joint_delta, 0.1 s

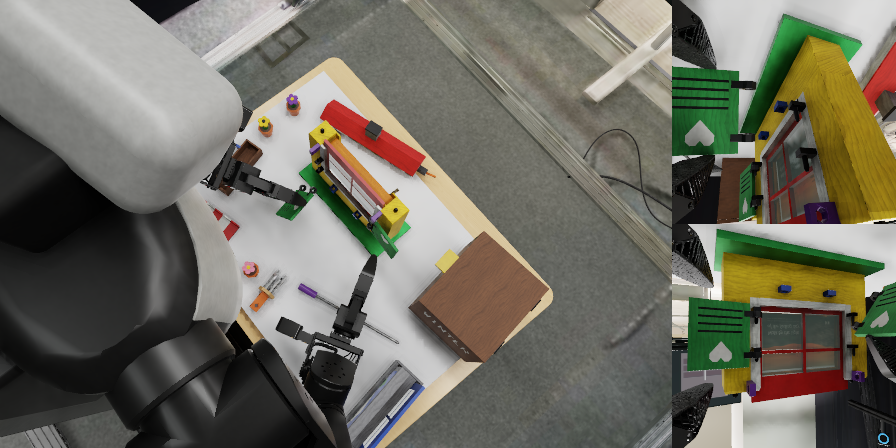R joints -1 -38 73 -74 47 19 -59, 296 -132 123, 86 50 -1, 2 -1 100, 92. L joints 26 30 -19 -101 77 24 -3, 251 63 89, 50 -66 -56, 14 -58 80, 83. Camera 117 -236 1142, 15 19 -97, 78 -62 0

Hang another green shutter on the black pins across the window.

R500500500500500500500501 L468509502564519518378459
